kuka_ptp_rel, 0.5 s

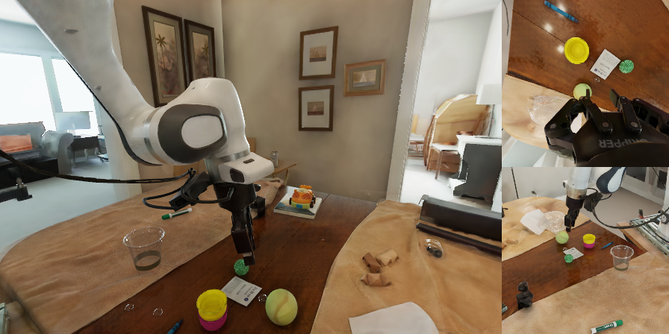R joints -33 5 20 -144 -21 155 49, 490 -114 127, 11 -14 -98, 68 73 -3, 47. Camera 204 -449 435, 63 73 -27, 75 -66 -1

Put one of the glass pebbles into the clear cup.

PTP_REL {A1 6.08, A2 6.73, A3 -5.79, A4 3.86, A5 -11.14, A6 1.11, A7 27.61}
GRIP(42.3)
